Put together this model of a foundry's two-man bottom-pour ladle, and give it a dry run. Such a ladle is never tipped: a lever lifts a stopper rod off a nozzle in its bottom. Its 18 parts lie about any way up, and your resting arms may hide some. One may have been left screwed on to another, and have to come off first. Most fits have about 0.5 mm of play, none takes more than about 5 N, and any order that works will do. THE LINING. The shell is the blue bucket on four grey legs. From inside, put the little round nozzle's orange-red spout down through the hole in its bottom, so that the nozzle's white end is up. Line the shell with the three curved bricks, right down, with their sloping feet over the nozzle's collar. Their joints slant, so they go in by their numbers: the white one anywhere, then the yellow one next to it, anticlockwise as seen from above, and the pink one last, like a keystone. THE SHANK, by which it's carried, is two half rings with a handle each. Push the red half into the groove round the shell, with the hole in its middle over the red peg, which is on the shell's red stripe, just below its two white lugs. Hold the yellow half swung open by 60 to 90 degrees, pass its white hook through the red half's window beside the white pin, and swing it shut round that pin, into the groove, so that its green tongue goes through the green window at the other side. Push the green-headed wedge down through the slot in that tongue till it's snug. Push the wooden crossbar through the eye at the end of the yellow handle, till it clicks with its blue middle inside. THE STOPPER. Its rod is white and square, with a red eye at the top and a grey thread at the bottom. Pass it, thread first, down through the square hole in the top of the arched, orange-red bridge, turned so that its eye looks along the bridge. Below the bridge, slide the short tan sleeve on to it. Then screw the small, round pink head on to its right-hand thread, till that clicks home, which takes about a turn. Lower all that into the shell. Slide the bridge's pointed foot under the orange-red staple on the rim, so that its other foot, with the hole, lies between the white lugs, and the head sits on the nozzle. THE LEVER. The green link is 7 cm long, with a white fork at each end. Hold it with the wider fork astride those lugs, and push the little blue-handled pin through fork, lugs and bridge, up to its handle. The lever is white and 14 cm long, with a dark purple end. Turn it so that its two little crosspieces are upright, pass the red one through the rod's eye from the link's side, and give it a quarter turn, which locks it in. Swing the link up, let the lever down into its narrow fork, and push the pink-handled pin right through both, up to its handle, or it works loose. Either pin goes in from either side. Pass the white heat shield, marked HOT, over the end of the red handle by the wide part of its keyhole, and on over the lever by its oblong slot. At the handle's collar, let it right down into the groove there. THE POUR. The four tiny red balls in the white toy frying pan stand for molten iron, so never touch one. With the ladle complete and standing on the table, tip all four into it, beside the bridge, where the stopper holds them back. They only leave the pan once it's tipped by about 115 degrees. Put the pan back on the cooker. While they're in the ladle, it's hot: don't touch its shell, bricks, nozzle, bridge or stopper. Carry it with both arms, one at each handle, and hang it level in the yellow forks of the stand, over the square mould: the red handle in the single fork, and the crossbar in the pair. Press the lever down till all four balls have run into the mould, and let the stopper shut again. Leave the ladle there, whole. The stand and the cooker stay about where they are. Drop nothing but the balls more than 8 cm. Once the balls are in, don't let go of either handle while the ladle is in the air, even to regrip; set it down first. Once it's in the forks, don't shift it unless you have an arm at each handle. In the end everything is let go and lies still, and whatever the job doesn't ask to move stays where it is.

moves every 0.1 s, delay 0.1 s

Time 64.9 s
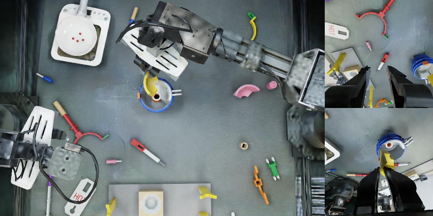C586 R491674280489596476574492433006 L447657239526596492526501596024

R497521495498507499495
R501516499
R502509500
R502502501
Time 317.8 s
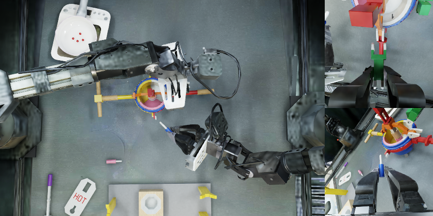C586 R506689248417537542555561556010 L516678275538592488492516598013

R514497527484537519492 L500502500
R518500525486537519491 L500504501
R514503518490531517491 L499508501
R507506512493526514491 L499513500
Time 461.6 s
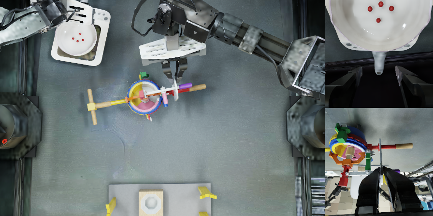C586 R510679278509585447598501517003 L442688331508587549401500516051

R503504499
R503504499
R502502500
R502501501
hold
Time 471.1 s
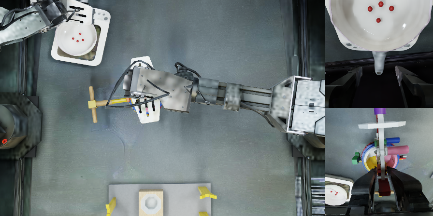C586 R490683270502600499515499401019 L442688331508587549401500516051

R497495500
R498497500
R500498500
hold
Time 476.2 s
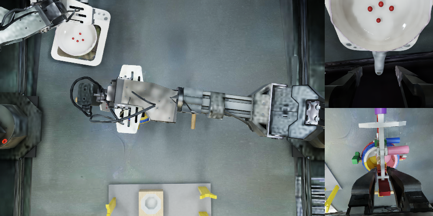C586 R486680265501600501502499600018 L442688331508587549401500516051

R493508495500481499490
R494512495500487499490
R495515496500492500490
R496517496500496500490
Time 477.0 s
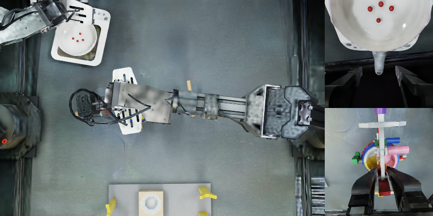C586 R484685265501600502486498599018 L442688331508587549401500516051

R499506496
R499505496
R499504496
R498503496
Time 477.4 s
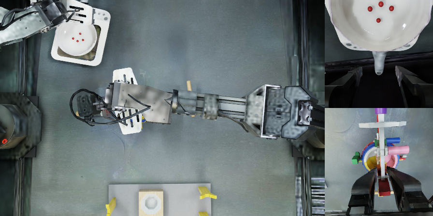C586 R484686265501600502486498599018 L442688331508587549401500516051

R498502496
R499503495
R499503495
R499502497
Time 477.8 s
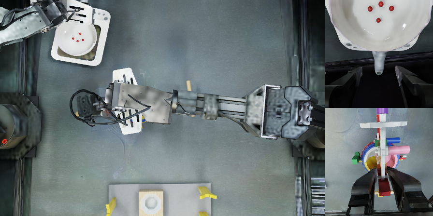C586 R484686264500600502484498599018 L442688331508587549401500516051

R500502498
R500502500
hold
hold
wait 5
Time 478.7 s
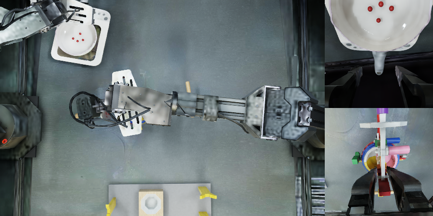C586 R484686264501600502484498599019 L442688331508587549401500516051

hold
hold
hold
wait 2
R500501500500500500519
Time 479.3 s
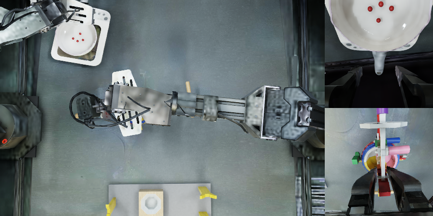C586 R484686264501600502484498599019 L442688331508587549401500516051

R500501500500500500519
R500501500500500500514
hold
hold
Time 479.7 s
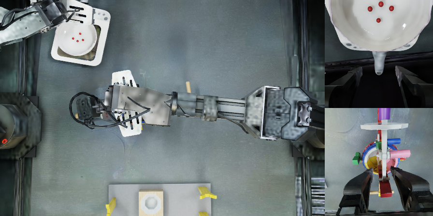C586 R484686264501600502484498599036 L442688331508587549401500516051

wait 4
R502492501
R504484501
R513478502
R520475504
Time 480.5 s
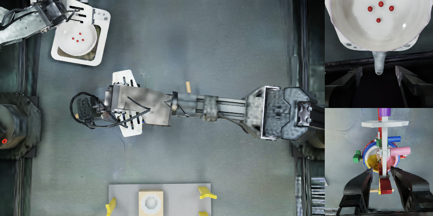C586 R486685263503600502483499599036 L442688331508587549401500516051

R528471506501501504500
R533472510502503505500
R529479524510508516500
R524484536516513527500
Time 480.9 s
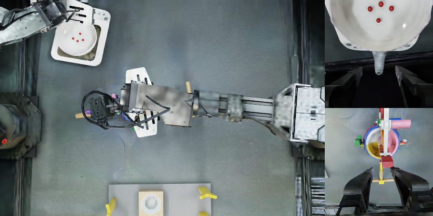C586 R496678266497600505486494599036 L442688331508587549401500516051

R515490545518513535513
R509494549518511538513
R504502554515508540508
R501504555512505541500
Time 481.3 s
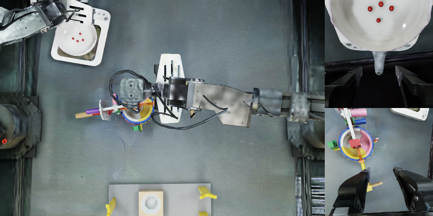C586 R499676281456586527507473596048 L442688331508587549401500516051

R496509557506502542500
R492513557502499541500
R486518554495496539500
R481525549489493536500
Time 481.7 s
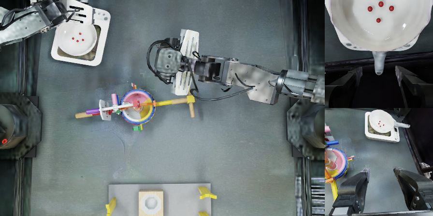C586 R496678298424557530519475595048 L442688331508587549401500516051

R474535536486486531500
R470540527486483527500
R478525515491489517500
R489510507495495508500
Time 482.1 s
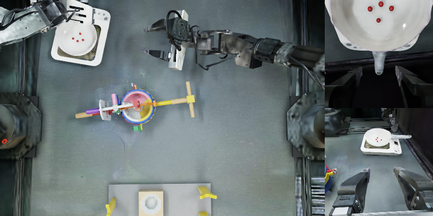C586 R486691311405529510510498600048 L442688331508587549401500516051

R496501502498499503500
R498500502
R498499503
R498499503
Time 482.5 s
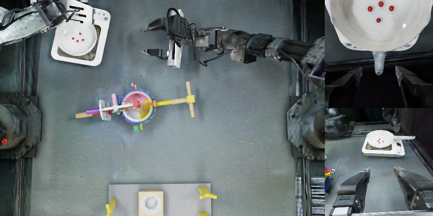C586 R485692310404527508508499600048 L442688331508587549401500516051

R499499502
hold
hold
hold
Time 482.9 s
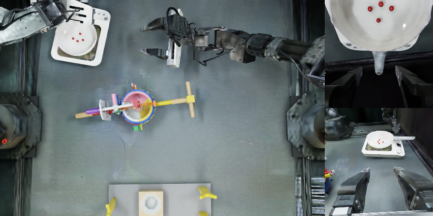C586 R485692311404526508508500600048 L442688331508587549401500516051

L501508505
L502515510
L502520513
L502521514
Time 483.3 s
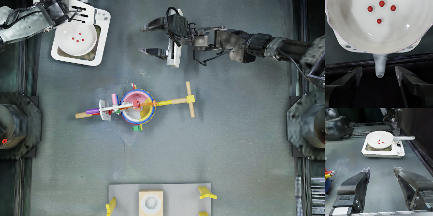C586 R485691311404526508508500600048 L443692333508587549402500517051

L502517512
L502514511
L502510510
L502509509
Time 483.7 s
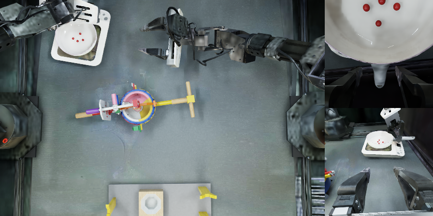C586 R485691311404526508508500600048 L443698336508587549402499517051

L501504506
L501500504
L500498504
L500498503
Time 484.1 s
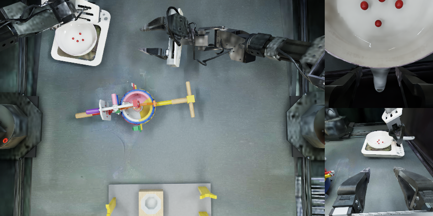C586 R485691311404526508509500600048 L444700337508587549402499517051

L501498503
L500498503
L500499502
hold
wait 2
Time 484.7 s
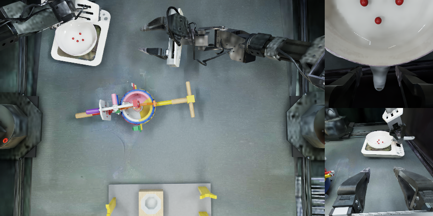C586 R485691311404526508509500600048 L444700338508587549401500517051

L500499501500500500460
L500499501500500500460
L500500500500500500472
L500500499500500501485
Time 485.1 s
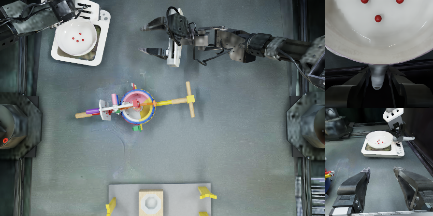C586 R485691311404526508509500600048 L444699338508587549401500517025

L500500499500500501485
L500501499500501500485
hold
hold
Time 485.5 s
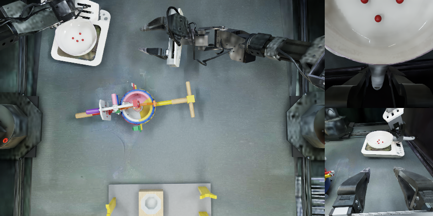C586 R485691311404526508509500600048 L444699338508586550401500517025

hold
hold
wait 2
L500496499
L500491500
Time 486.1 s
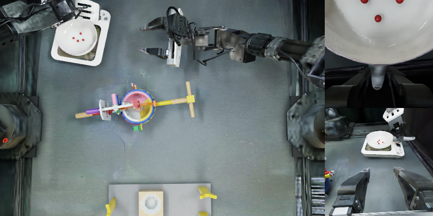C586 R485691311404526508509500600048 L444699338509587549401500517025

L508490498500510500490
L517490497501520499490
L523491496501526498490
L524493494501527497490
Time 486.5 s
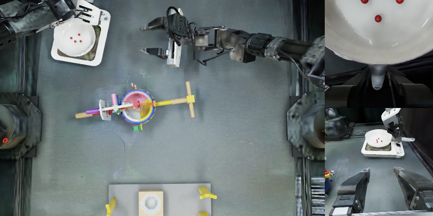C586 R485691311404526508509500600048 L447698336515588546406498534025

L522494491501527497490
L522494489501526497490
L519495487500526497490
L518496484499526497490
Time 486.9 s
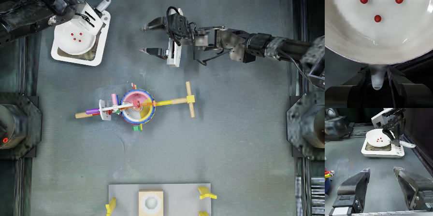C586 R485691311404526508509500600048 L455698332531587537426498567025

L515496483499526497490
L514496481498526497490
L512496479498526498490
L510496479498526498490
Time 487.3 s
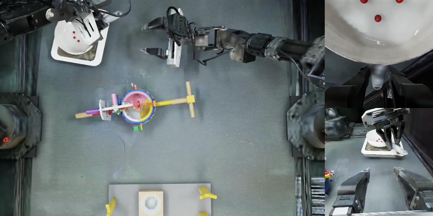C586 R485691311404526508509500600048 L460698324544587520460499592025

L509496478499527498490
L508495478499527498490
L505496481499524498490
L504496485499521498490
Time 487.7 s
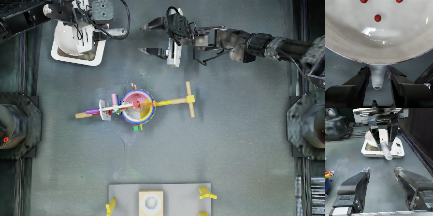C586 R485691311404526508509500600048 L462698316548587502495500600025

L503499493499511498490
L503501499499503498490
L503503502
L502505502
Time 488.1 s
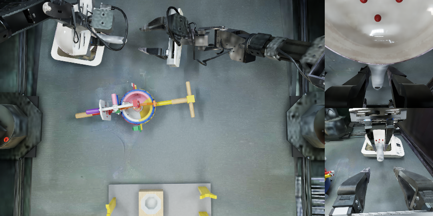C586 R485691311404526508509500600048 L463698314550587497506500600025

L501504501
L500503501
hold
hold
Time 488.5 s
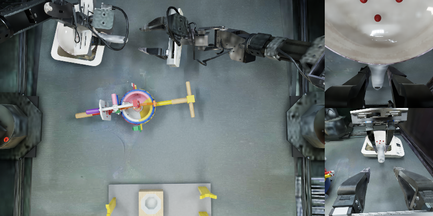C586 R485691311404526508509500600048 L463699314550587497506500600025

hold
hold
hold
hold
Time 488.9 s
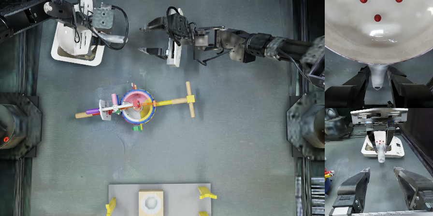C586 R485691311404526508509500600048 L463699314550586497505500600025

hold
hold
L500501499499500501520
L500500499499500500520
